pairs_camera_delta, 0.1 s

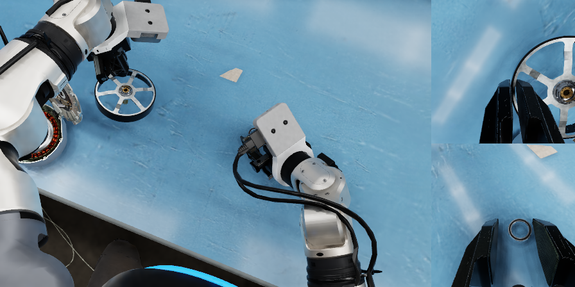R 59 -14 723, -48 -45 75, 81 -56 19, 31. L -141 -111 703, 12 38 92, 24 88 -40, 5. Camera 697, 0 -30 -95

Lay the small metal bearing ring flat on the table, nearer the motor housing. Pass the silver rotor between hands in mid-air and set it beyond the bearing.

R: position x=-1 y=+1 z=-2 rotation rx=-0.1 ry=+0.0 rz=-0.2 grip=+1 | L: position x=+0 y=+0 z=+0 grip=-5
